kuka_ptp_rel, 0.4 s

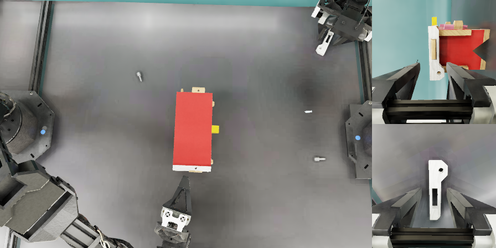R joints -73 12 32 12 58 -144, 275 -343 15, -23 11 -97, 45 89 0, 34. L joints -41 52 -12 73 109 -42, -126 25 91, 96 -27 -1, -1 0 -100, 36. Camera -173 14 812, 25 2 -97, 3 -100 -1

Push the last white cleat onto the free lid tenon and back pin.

R: PTP_REL {A1 -0.13, A2 0.14, A3 -0.18, A4 -0.06, A5 0.20, A6 -0.22}
R: GRIP(0.0)
L: GRIP(37.2)
